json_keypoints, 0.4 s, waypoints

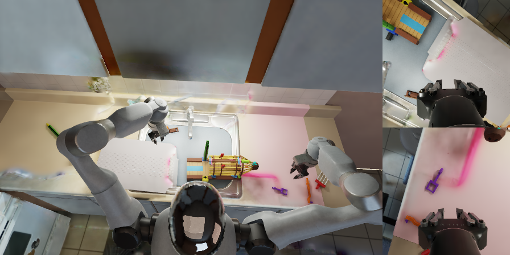R 349 -524 62, -6 2 -100, 95 31 -5, 31. L 448 211 170, 0 6 -100, -56 83 5, 31. Camera -95 11 1228, 52 3 -85, 6 -100 1
{"right": {"points": [356.6, -526.6, 181.5, 325.4, -531.5, 63.0, 373.5, -516.0, 60.5]}, "left": {"points": [447.4, 203.9, 290.1, 433.2, 232.5, 171.6, 462.0, 190.1, 169.0]}}

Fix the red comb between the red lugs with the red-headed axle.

{"right": {"points": [340.8, -556.0, 183.3, 314.6, -568.4, 64.1, 360.8, -547.0, 62.6]}, "left": {"points": [447.1, 252.1, 282.0, 439.9, 284.0, 163.8, 467.0, 241.5, 161.4]}}
